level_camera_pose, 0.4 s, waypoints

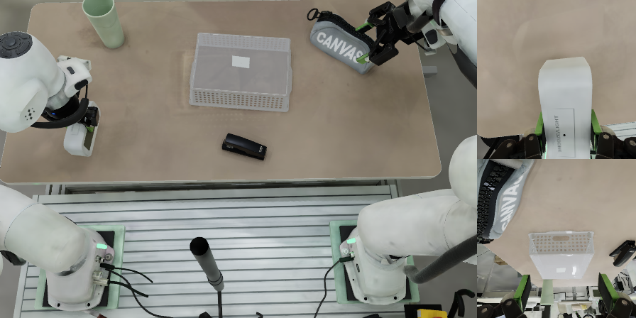R 304 897 642, -58 82 5, -9 0 -100, 82. L -403 976 457, 0 100 0, 100 0 -10, 48. Camera 1085, 0 94 35, 100 0 0
R576724410442582505491500400082 L399744364500600500600500490048

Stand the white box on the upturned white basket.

L405736367500600500600500490008
